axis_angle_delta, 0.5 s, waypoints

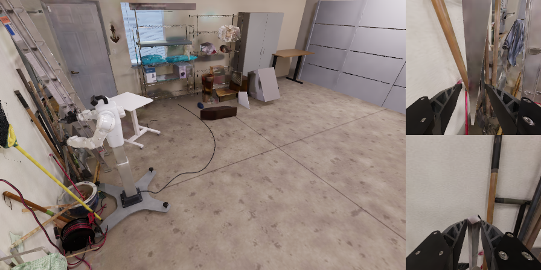R 440 -320 1034, 100 -2 -6, -2 -100 3, 23. L 492 -320 790, 57 -73 -38, -82 -56 -15, 50. Camera -158 1796 1974, -34 -77 -54, -92 40 0

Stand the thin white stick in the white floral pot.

right position: 0.0 0.0 0.1; gripper: 0.0
left position: 0.5 -0.8 0.1; rotation: 0.33 -0.84 -0.43 0.4; gripper: 4.9
